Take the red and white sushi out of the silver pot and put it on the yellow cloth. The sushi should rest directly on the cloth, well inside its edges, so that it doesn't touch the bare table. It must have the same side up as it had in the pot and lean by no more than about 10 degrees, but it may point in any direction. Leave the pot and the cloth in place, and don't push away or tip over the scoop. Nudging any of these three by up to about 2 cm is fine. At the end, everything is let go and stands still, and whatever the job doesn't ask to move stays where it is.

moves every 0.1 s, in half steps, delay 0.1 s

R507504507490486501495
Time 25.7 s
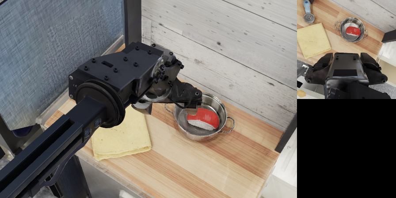C555 R506609324522592532403519513056

R516502519482474500495
R525510530480470502494
R531514535480470504494
R535522535478470506495
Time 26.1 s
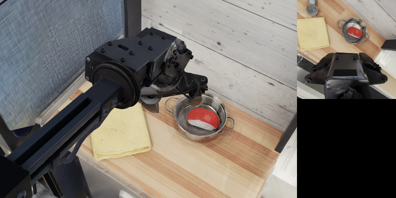C555 R510611328517596524403520488048

R533522535480470506500
R531530533481470508500
R529532534481468508500
R527534530481468510500
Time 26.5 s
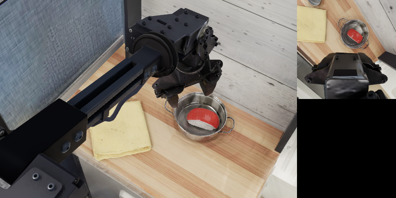C555 R515616334509599513409514462046

R525536528483468510500
R522540526483470510500
R520542524483468512500
R518544521491466507500
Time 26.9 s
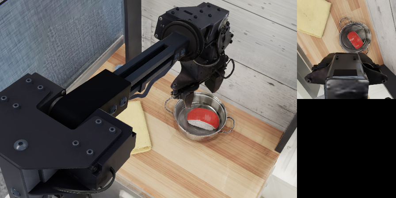C555 R519624339502600501421502439046

R518544519498464502500
R518546519500464502500
R516542517500468500500
R511528515502482500500
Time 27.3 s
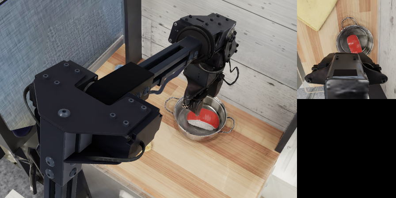C555 R521633341500600498440499420046

R509522511502484500500
R509522511502482500500
R509520511502484500500
R507518509502486500500
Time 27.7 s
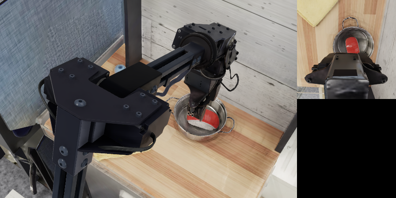C555 R522637342500600498451498413046

R507512509504490500500
R507512509502486500500
R507514507502480502500
R507516509502478502500
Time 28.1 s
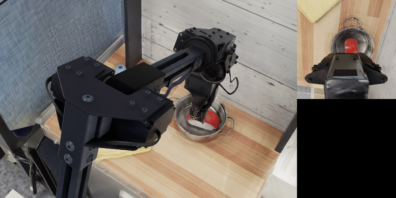C555 R522640343500600498462498407046

R507510509502486500500
R505504510
R505500508
R505498506
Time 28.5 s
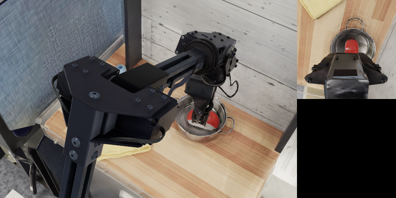C555 R523642343499600498468498405046

R505498508
R505500506
R505500506
R502500504
R503498506
R502500504
R502500504
R504498504
R502498504
R502500504
R504498504
R503514506
R502532504
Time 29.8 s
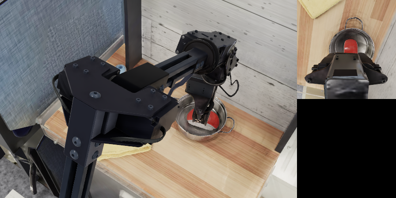C555 R523642344500600499468499405046

R500542502
R498544502
R496540500
R494536499
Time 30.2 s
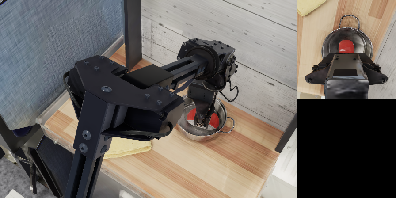C555 R525649345502600501468501405046

R496526498
R496522498
R496514498500502502495
R494508499500502502495
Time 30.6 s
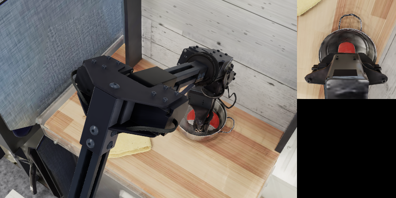C555 R524652345502600501468501405044

R494504499500502502494
R498504498500502502494
R498504500500500502494
R498502500500502502494
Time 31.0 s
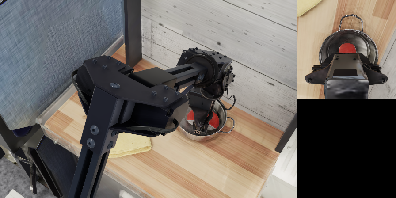C555 R524652345501600501468501405036

R496502500500502502494
R498502500500502502494
R496502500500500500494
R496502500500500500494
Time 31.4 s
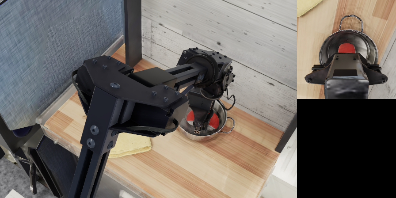C555 R524652345501600501468501405029

R498504500500500502494
R498504500498502502495
R498502500498502500507
R496484500
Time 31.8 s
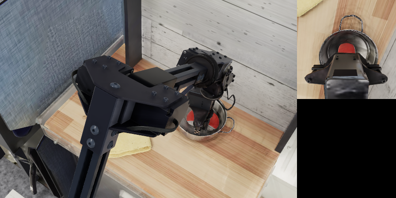C555 R524653345501600501468501405029

R494466503
R490444503
R488428505
R484432505
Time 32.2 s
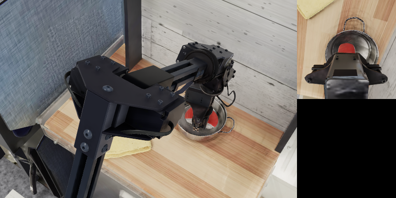C555 R522645343499600498467498406029

R481440508
R486464505
R494484505
R500494502
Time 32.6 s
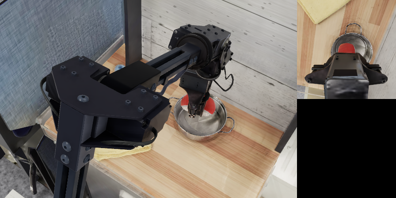C555 R520638344499600499467499405029

R500496502
R500496502
R500496504
hold
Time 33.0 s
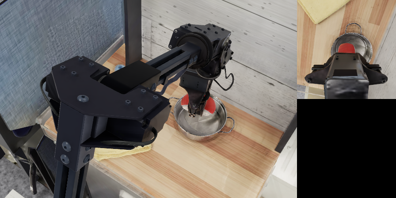C555 R520638344500600499467499406029

hold
hold
hold
hold
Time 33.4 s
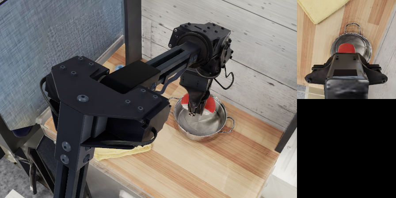C555 R520638344500600499467499406029

hold
R478500496
R455500494
R435500494
R423502493
R435502494
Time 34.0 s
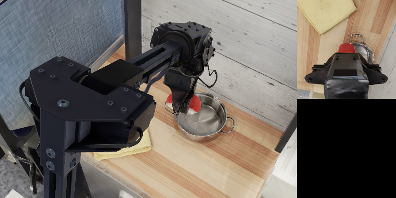C555 R510637344500600499465499406029

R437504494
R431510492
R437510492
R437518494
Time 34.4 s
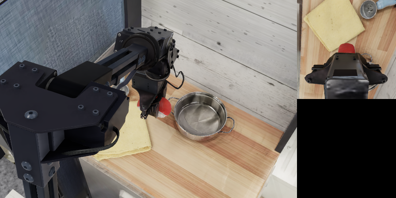C555 R498638343500600499466499406029

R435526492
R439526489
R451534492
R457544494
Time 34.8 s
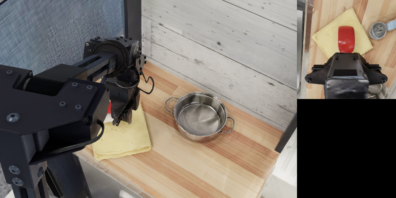C555 R488643343501600501467501406027

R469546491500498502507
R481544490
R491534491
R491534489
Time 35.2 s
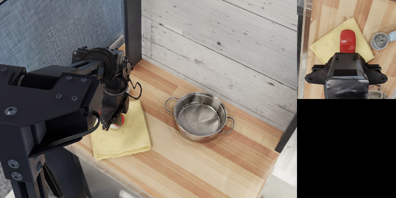C555 R485646344502600505467505406026

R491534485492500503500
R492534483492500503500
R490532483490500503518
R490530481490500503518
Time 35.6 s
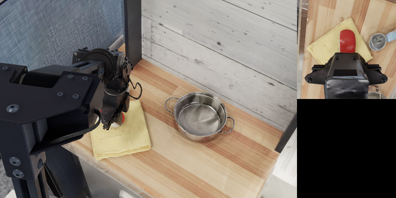C555 R485648345503600508467508406032

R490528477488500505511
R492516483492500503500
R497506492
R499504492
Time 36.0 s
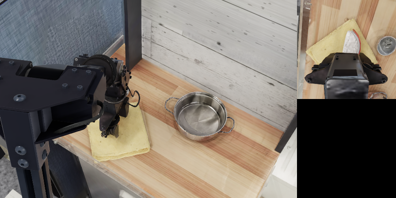C555 R483652343501600502467503406043

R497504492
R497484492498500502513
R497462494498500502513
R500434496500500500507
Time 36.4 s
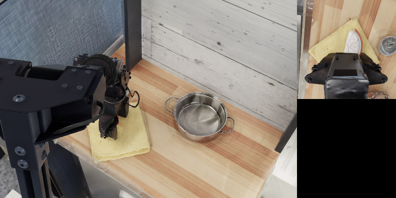C555 R483649341500600499467499406054

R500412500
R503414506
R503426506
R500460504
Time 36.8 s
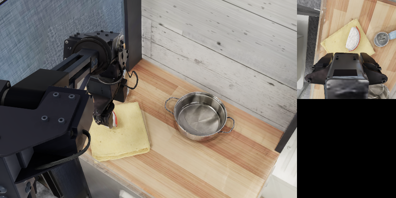C555 R483634340500600498467498406055

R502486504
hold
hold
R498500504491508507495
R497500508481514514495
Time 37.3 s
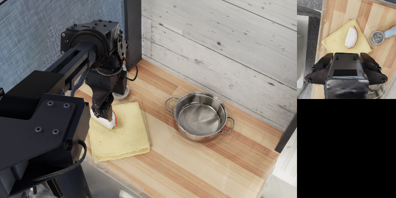C555 R483631341499600497466497406053

R497506516479518516494
R496512518477518516495
R496516520475518516500
R496518520475518516500
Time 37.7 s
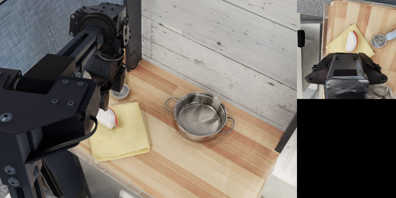C555 R480632344488598482458479412047

R496522518475518514500
R497524514477516512500
R499518508485510509500
R500516504487510507500
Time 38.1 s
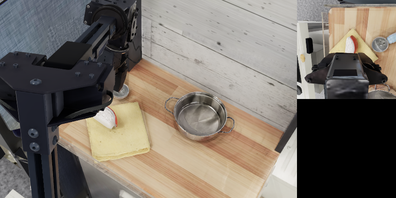C555 R479635347479593470452463420047

R500516502487512507500
R498520502485510507500
R498516500487508507500
R498516500494506505500
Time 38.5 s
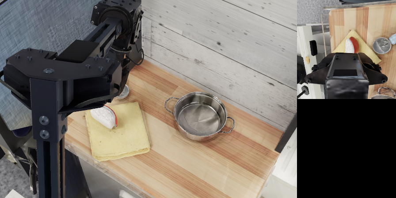C555 R479638347474589463450454427047

R500516500
R502512500
R500508498
R502506500
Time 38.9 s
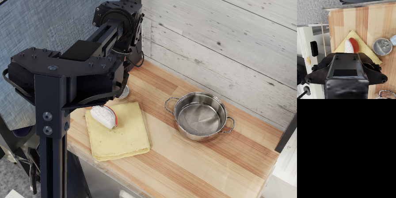C555 R479639347474589462449454427047

R502506502
R500506500
R500506500
R500506500
R502504500
R502504500
R500504500
R500504500
R500504500
R502506502
R500520498
R499534494
R497544488
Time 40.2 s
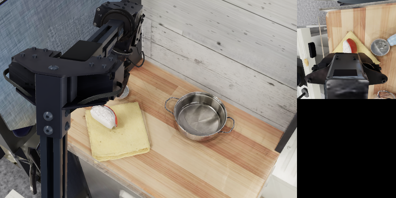C555 R479641348474590464448456427047

R495546486
R495538488
R493532491
R495524490
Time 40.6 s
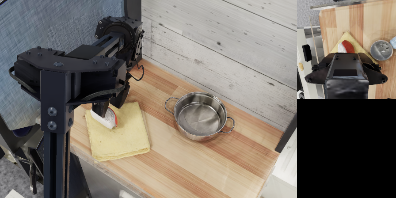C555 R479648347473589464447455428047

R495520492
R497512494498498504495
R497508494498498504495
R498506496498500502494
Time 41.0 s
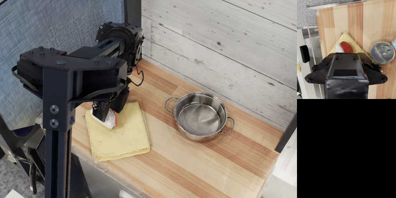C555 R478650346473589464447455428043

R497506494498500502494
R497506494498498502494
R498504496500498502494
R498506496498498502494
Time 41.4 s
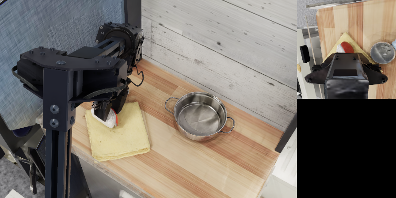C555 R478650346473589464447455428035

R500504496498500502494
R498504496500500502494
R498504496500498502495
R497506494498498502507
